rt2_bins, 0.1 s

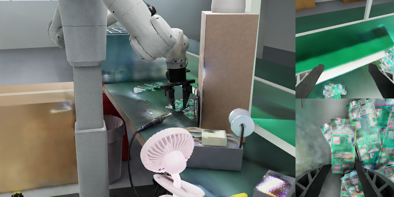R 339 -11 20, 8 -5 -100, 98 21 7, 48. L 361 310 262, 79 -20 -58, -25 -97 -2, 82. Camera -35 -1157 450, 20 93 -31, 98 -21 0

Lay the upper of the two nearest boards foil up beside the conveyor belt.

0 128 128 127 128 128 128 109 128 128 128 128 128 128 0
